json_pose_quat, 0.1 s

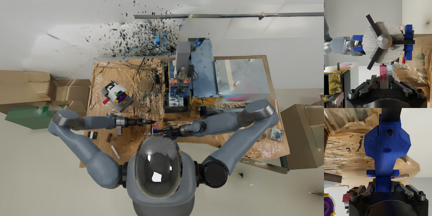R 249 33 100, 0 87 -50, -100 0 0, 34. L 329 44 130, 0 -100 0, -1 0 -100, 16. Camera -16 -15 1283, 36 1 -93, -1 -100 -1
{"right": {"position": [0.249, 0.033, 0.100], "rotation": [0.353, -0.611, 0.612, 0.356], "gripper": 0.034}, "left": {"position": [0.329, 0.044, 0.130], "rotation": [0.005, 0.003, -0.708, 0.706], "gripper": 0.016}}

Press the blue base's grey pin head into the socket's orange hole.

{"right": {"rotation": [0.353, -0.611, 0.613, 0.355], "gripper": 0.018}, "left": {"position": [0.321, 0.045, 0.130], "rotation": [0.009, 0.002, -0.709, 0.705], "gripper": 0.000}}
